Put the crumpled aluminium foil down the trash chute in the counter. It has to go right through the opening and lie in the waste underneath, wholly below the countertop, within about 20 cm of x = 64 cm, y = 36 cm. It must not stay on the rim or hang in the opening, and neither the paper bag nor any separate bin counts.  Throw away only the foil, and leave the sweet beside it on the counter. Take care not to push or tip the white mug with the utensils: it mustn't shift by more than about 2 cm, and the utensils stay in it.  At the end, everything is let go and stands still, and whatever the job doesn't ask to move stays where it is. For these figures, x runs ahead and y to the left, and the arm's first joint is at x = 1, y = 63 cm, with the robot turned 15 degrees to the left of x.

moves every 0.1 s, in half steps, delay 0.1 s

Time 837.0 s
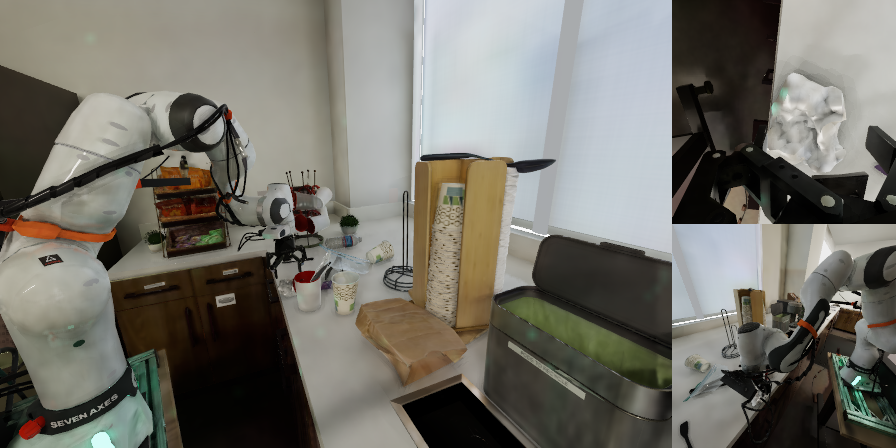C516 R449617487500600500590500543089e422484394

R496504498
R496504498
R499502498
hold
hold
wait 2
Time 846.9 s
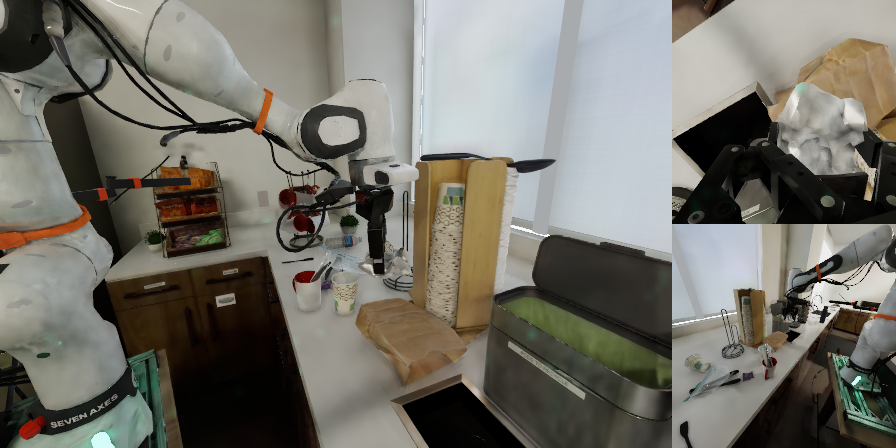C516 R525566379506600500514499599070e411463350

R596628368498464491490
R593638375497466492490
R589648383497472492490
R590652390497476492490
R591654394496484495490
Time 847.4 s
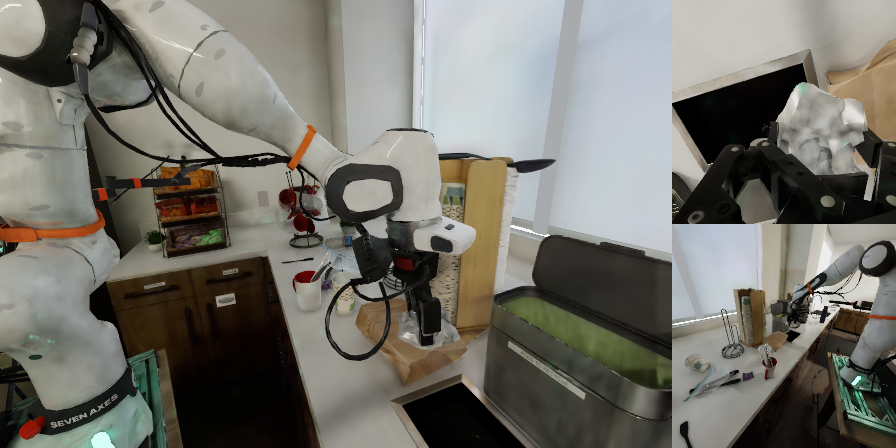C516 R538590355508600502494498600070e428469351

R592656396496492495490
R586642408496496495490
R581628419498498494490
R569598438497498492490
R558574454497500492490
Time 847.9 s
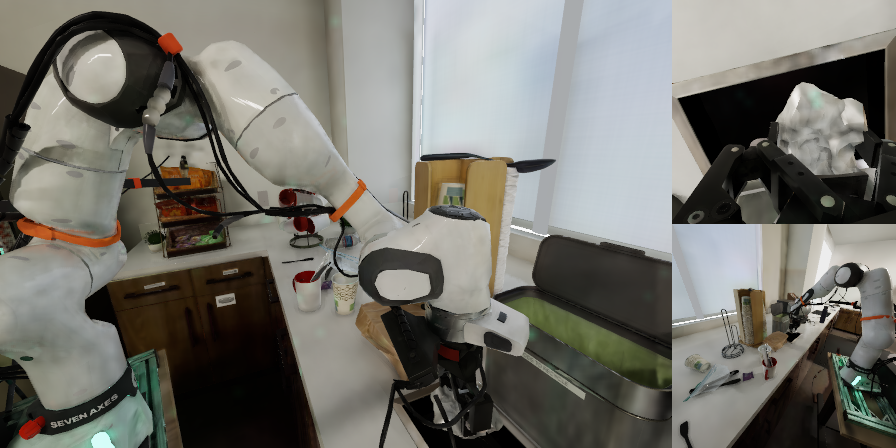C516 R548615338507600502491499600070e446481349

R545542474497500492490
R535520486498500494490
R528506494500500493490
R521500494500500493490
R515500494498500494490
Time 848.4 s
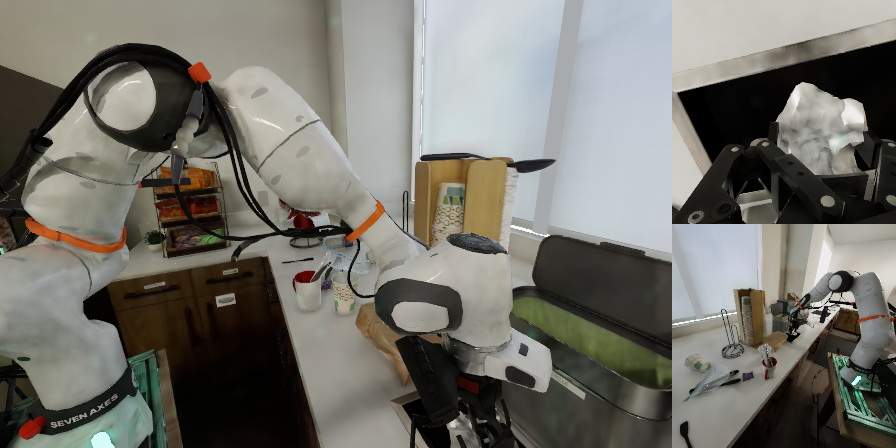C516 R552620336507600502491499600070e452487348

R514502492498500494490
R511502492
R508504494
R505504496
hold
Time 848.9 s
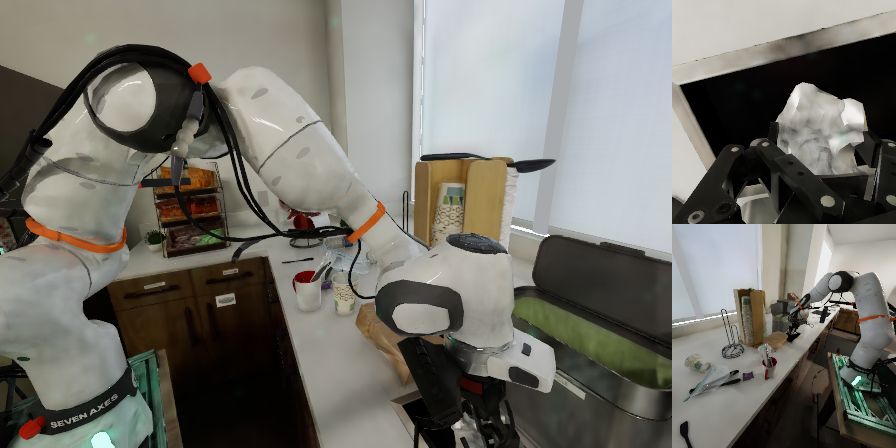C516 R553621335510599501491500600070e452487348

hold
hold
hold
hold
R499498498498500501519
R499498498498500501519
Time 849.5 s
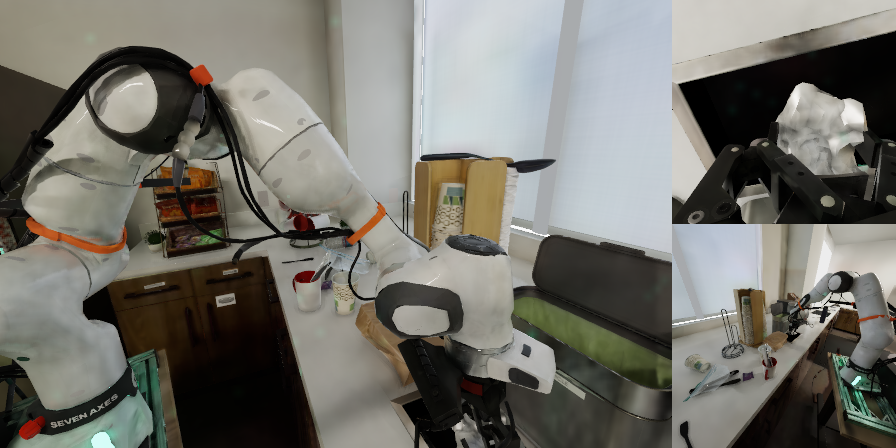C516 R554621335510599501491500600070e452488348

R499498498498500501519
R497498500498500501513
R493482498
R489466496
R481428494
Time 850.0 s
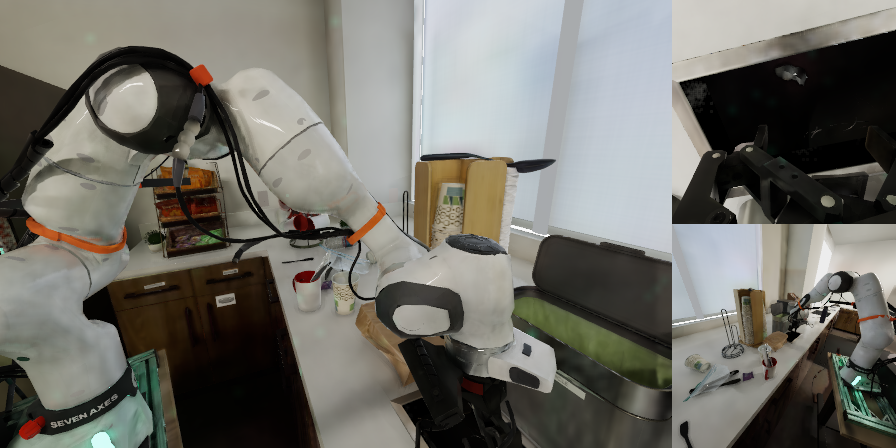C516 R554620335511599501490500600089e451486348

R471394492
R459366488
R447354490
R442374493
R442402496501504504500
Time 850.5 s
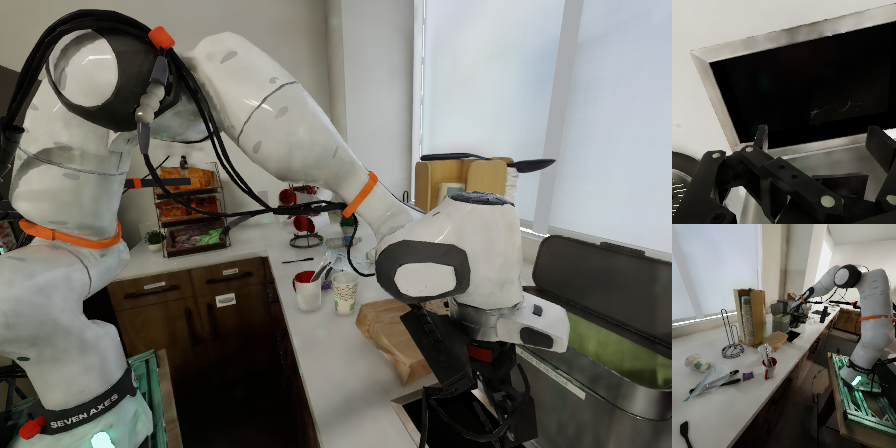C516 R554600333512599501489501599089e444480347

R448444501501504504500
R454476502501504504500
R462494503499504506500
R467502502499504506500
R471500502499504506500
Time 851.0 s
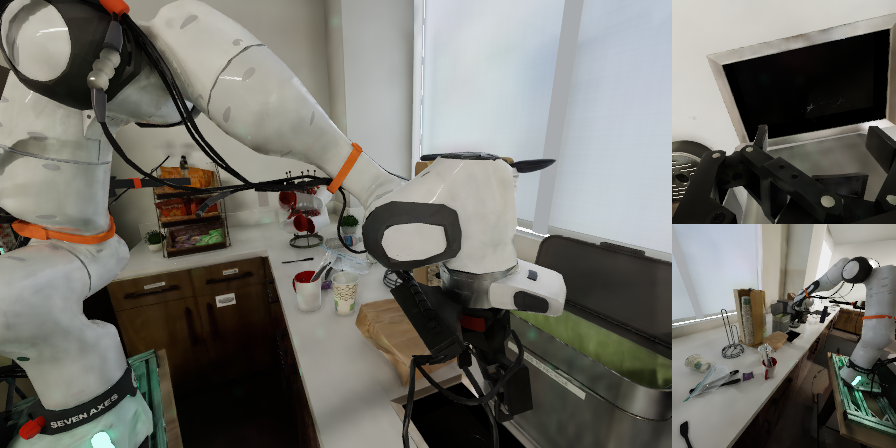C516 R551593333512599501488500599089e438475346

R474498502501504504500
R477494502
R482492503
R490492503
R494494502
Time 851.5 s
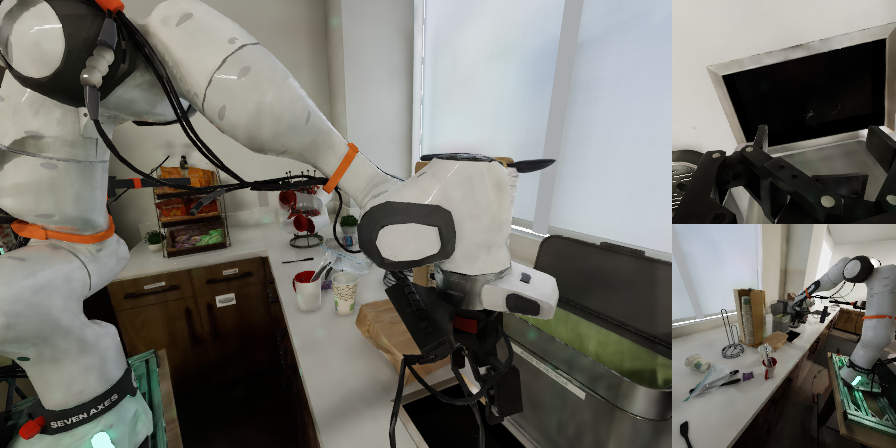C516 R548593333510599501490500599089e437474346

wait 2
R503504498
R504504499
R504504499
R504504499
R504504499
R504504499
R504504499
R504504499
R504504499
R504502499
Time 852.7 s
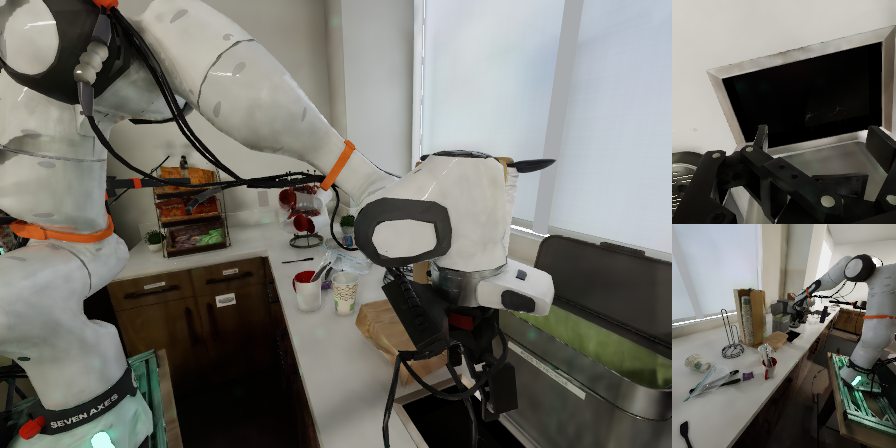C516 R547593333510600501490500600089e436473346

R506502501
R506500501
R506498501
R507498500
R507498500
R506498501
R504500499
hold
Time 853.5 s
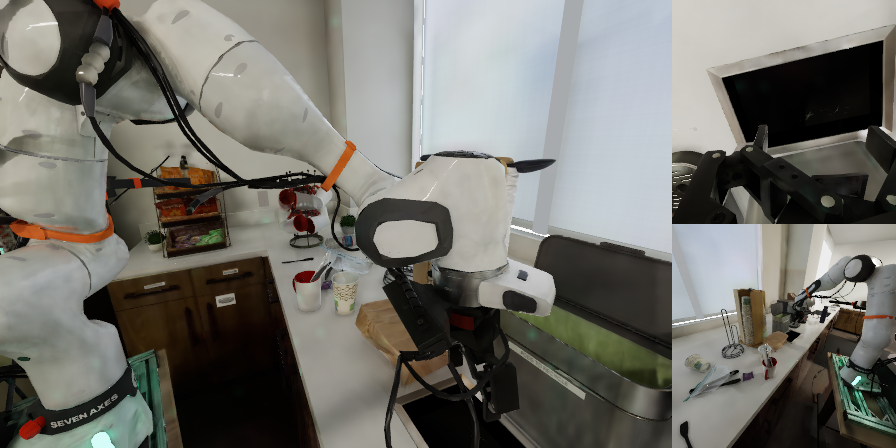C516 R547593333510599501490500600089e436473346

done
